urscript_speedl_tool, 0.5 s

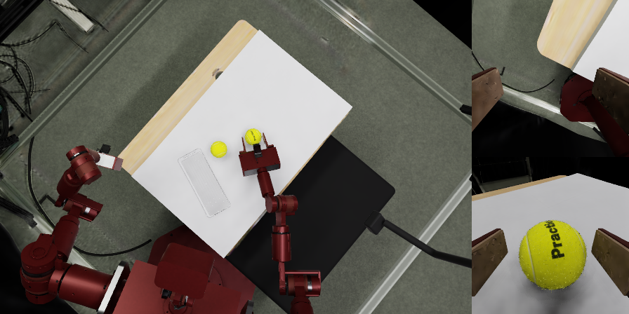R 69 1478 236, -20 42 89, 98 0 21, 74. L -461 1401 140, 0 100 1, 97 0 -25, 74. Camera 1535, 0 99 11, 100 0 0

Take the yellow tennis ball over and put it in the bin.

speedl(in_tool([-0.013, 0.001, 0.013, 0.00, 0.00, 0.00]), a=5) # right
rq_move(0) # right
speedl(in_tool([0.000, 0.000, 0.000, 0.00, 0.00, 0.00]), a=5) # left
rq_move(0) # left
